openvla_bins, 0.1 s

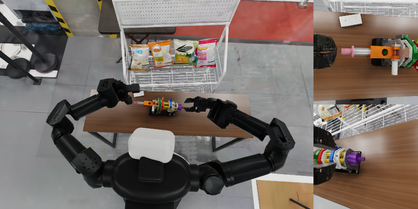R 183 5 1211, -46 4 89, -8 99 -9, 28. L -172 -15 1269, 23 35 91, -4 94 -35, 0. Camera 1327, -1 -35 -94

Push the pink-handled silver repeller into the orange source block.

128 128 128 128 128 128 74 129 127 128 128 128 128 0
